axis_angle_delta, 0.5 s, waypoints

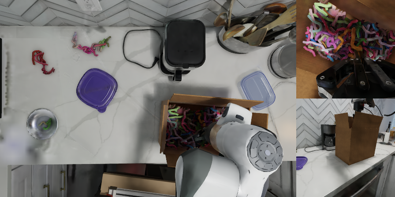R 491 -72 252, 0 0 -100, -49 87 0, 5. Camera 542 154 967, 3 -2 -100, 15 -99 3

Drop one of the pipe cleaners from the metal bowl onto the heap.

position: 0.3 -0.2 0.3; rotation: -0.50 -0.64 -0.59 0.3; gripper: 0.0
